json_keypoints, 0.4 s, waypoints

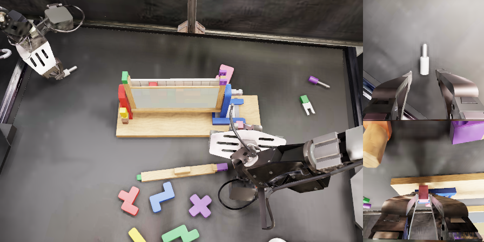R 141 -137 34, 66 6 -75, -5 100 3, 16. L 251 327 36, 12 -12 -99, -74 -68 -1, 36. Camera -168 -42 699, 42 5 -90, 11 -99 -1
{"right": {"points": [61.6, -143.6, 123.5, 141.8, -154.5, 33.2, 140.1, -119.0, 34.4]}, "left": {"points": [236.4, 341.0, 154.1, 230.0, 308.0, 35.6, 271.2, 345.8, 36.0]}}

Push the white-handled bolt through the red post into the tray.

{"right": {"points": [61.5, -145.5, 122.5, 140.6, -148.6, 31.8, 139.6, -128.6, 32.4]}, "left": {"points": [238.0, 338.1, 133.7, 231.6, 304.7, 15.2, 273.4, 342.9, 15.7]}}
